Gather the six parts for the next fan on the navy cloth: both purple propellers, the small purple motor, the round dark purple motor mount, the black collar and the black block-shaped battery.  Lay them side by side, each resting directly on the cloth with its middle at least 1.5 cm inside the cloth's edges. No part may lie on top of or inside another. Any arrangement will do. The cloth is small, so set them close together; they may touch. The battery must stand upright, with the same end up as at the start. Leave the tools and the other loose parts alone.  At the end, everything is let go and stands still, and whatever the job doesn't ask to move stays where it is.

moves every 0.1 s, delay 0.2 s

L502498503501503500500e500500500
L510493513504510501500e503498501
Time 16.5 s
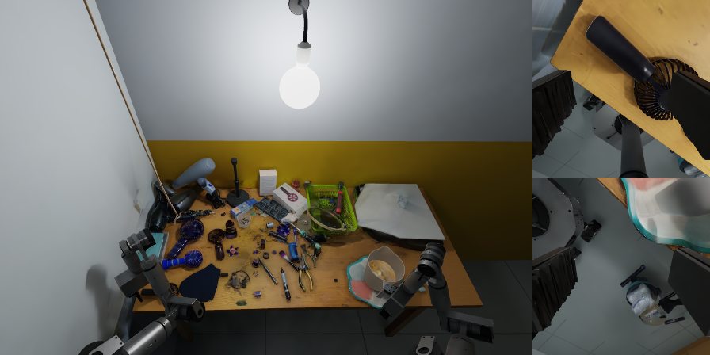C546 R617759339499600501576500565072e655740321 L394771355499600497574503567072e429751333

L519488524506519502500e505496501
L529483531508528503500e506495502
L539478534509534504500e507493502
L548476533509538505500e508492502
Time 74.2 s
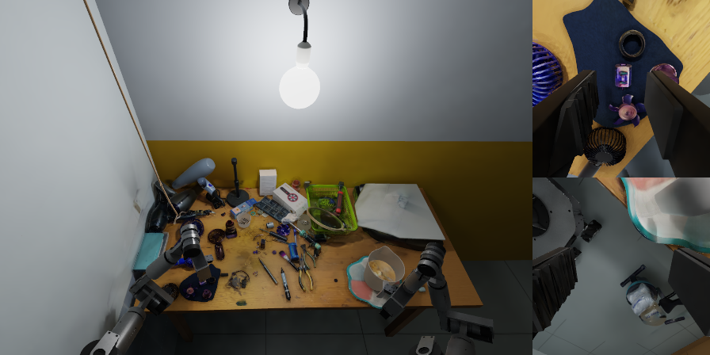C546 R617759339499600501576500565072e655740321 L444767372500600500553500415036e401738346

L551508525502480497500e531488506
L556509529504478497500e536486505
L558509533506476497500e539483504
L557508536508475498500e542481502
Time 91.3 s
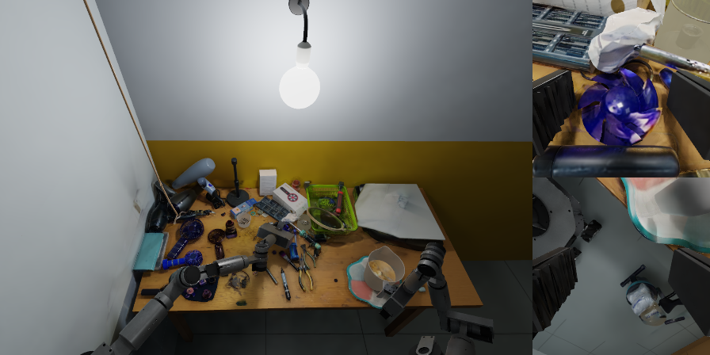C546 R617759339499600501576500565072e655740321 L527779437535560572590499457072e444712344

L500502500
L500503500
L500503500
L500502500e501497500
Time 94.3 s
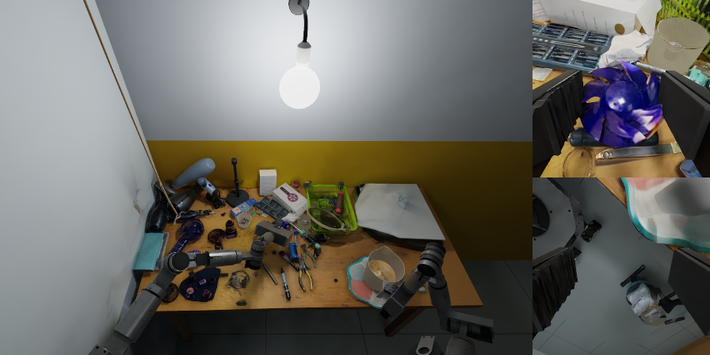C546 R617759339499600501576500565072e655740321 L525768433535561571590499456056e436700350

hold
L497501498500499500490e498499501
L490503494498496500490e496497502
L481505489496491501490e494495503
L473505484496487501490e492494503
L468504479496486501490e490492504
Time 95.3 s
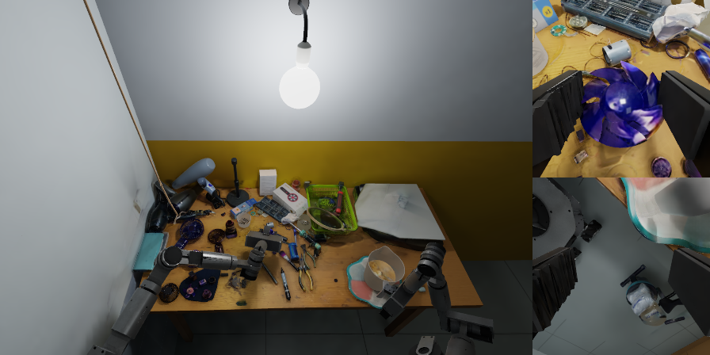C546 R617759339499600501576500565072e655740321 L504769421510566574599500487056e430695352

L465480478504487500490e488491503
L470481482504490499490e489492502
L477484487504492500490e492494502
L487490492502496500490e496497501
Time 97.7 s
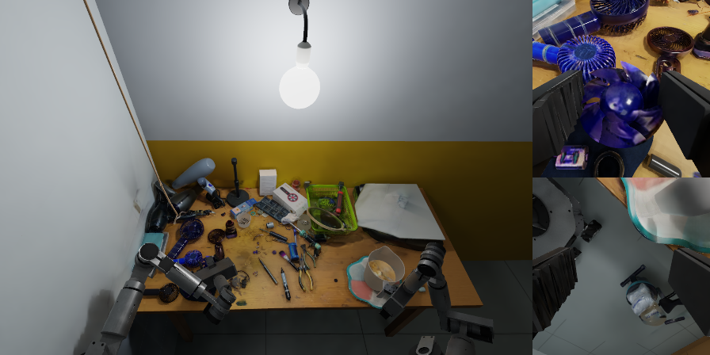C546 R617759339499600501576500565072e655740321 L445768386460561569587500550056e411702356

L500511499e498519498
L500511499e496522498
L500513499
L500512500
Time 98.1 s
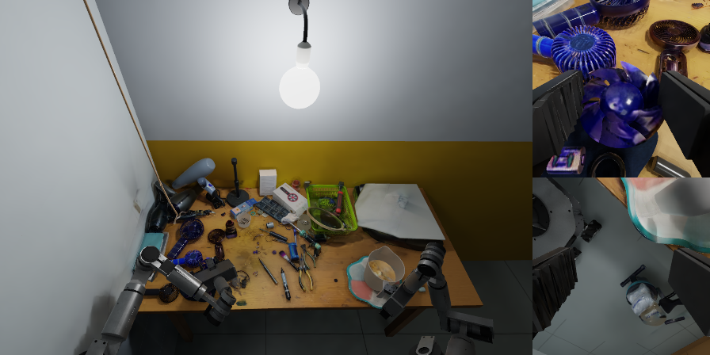C546 R617759339499600501576500565072e655740321 L445772386460561569587500550056e411706356

L499511500
L499511499e498516497
L500511499e498518497
L500510499
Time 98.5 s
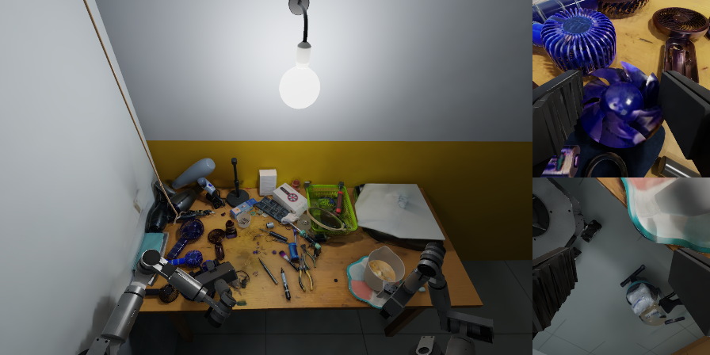C546 R617759339499600501576500565072e655740321 L445777386460560569587500550056e411711355

L500506500
L500503500500500500517
L500501500500500500517
L500500500500500500506e497509498
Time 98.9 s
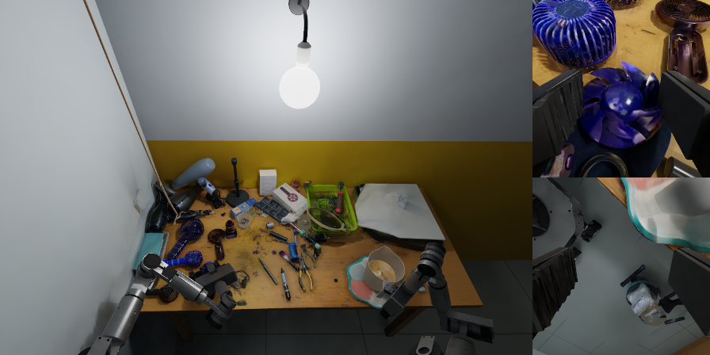C546 R617759339499600501576500565072e655740321 L445779386460561569586500550066e410715354

Le497511498
hold
hold
L500493500
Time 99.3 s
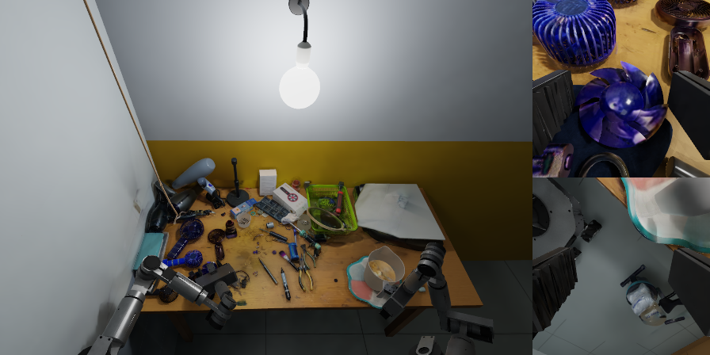C546 R617759339499600501576500565072e655740321 L445780386460561569586500550072e409717354

L500488500
L500486500
L500485500
L500485500e497502500
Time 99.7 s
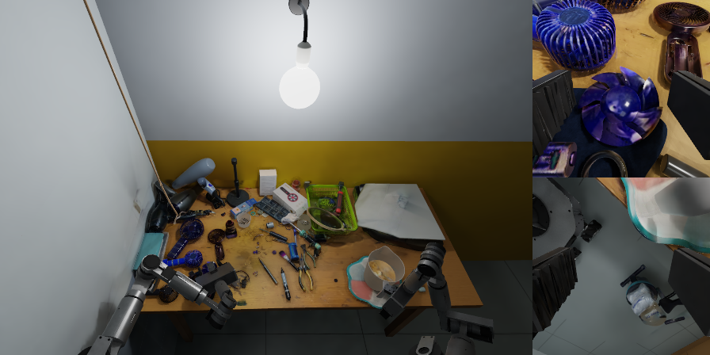C546 R617759339499600501576500565072e655740321 L445776386460561569586500550072e409716354

L500486501e497504499
L500487500
L500491500
L500490500
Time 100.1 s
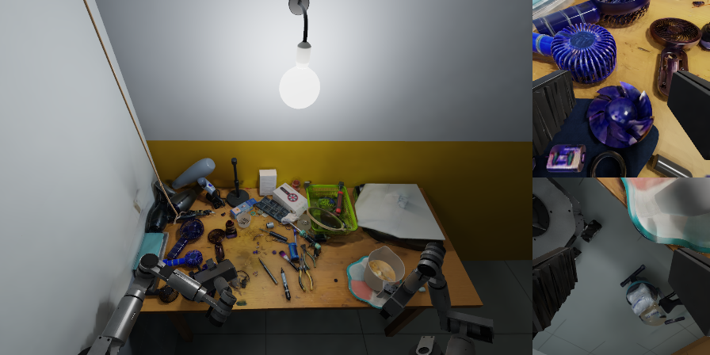C546 R617759339499600501576500565072e655740321 L445770386460561569586500550072e408714354

L500487500
L500485501
L500486501e499502500
L500486500e499504499
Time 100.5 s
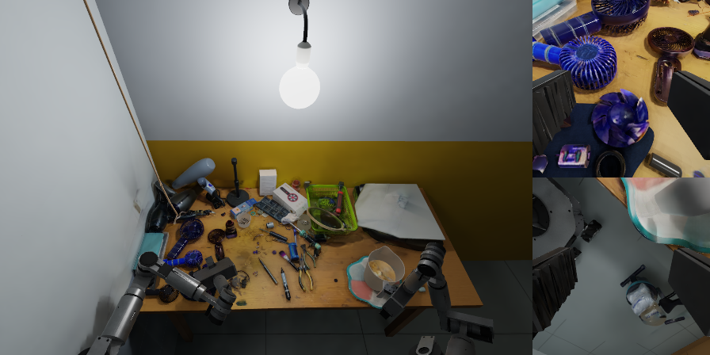C546 R617759339499600501576500565072e655740321 L445765386460561569587500550072e408713355

L500491500
L500491500
L499488500
L500486500
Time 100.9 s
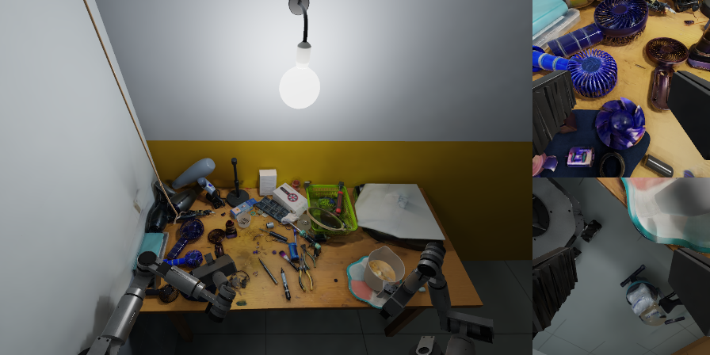C546 R617759339499600501576500565072e655740321 L445760386460561569586500550072e408712355

L500485501
L500485501
L499485500e500503499
L499489500e500507499
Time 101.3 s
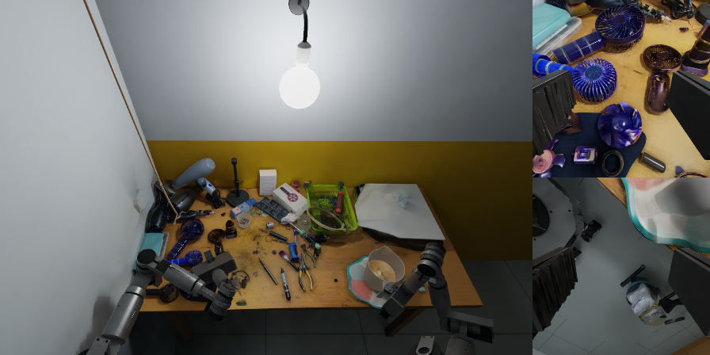C546 R617759339499600501576500565072e655740321 L445754386460561569587500550072e408710355

L500497500
hold
hold
hold
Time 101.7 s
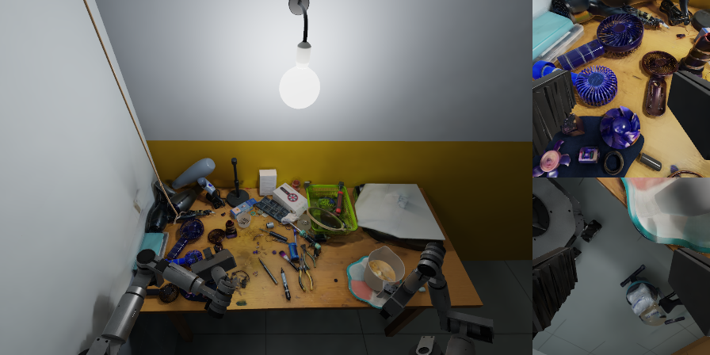C546 R617759339499600501576500565072e655740321 L445751386460561569587500550072e408710355

hold
hold
hold
hold
hold
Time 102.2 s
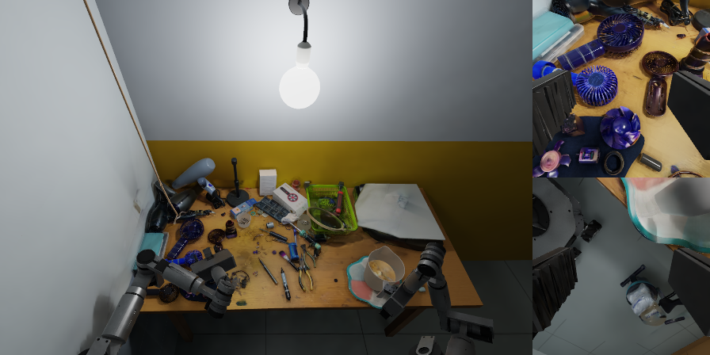C546 R617759339499600501576500565072e655740321 L445751386460561569587500550072e408710355

hold
hold
hold
hold
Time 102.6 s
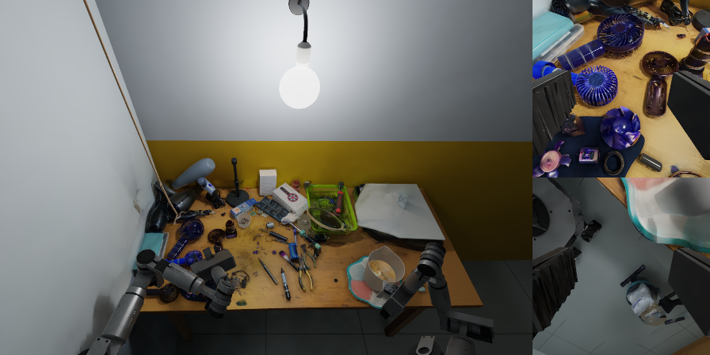C546 R617759339499600501576500565072e655740321 L445751386460561569587500550072e408710355

hold
hold
hold
hold
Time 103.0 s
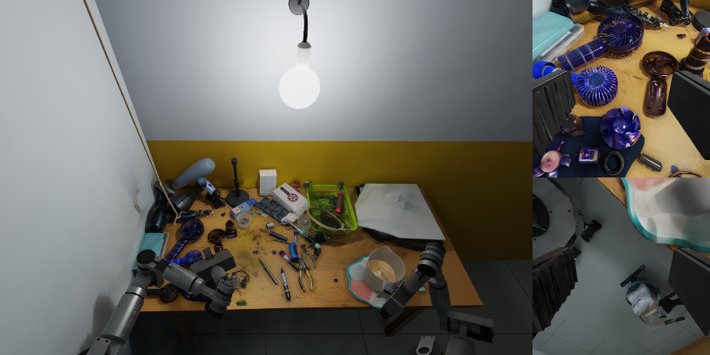C546 R617759339499600501576500565072e655740321 L445751386460561569587500550072e408710355

done
